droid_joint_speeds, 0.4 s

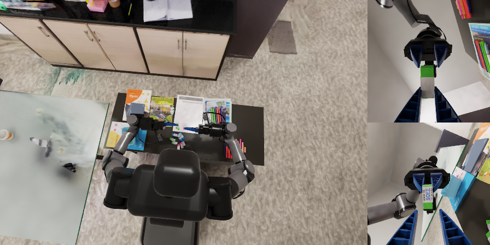R joints -28 -43 27 -72 -140 73 -127, 352 -46 210, 0 100 0, 38 0 -92, 31. L joints -24 31 -17 -77 128 73 -60, 369 21 218, 2 -100 1, 38 0 -92, 16. Camera 63 -47 1266, 30 2 -95, 10 -100 1

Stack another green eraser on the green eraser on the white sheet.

[0.00, 0.01, 0.01, -0.03, 0.01, -0.04, 0.02, 0.70, 0.00, -0.01, 0.00, 0.01, 0.00, 0.00, 0.00, 0.99]
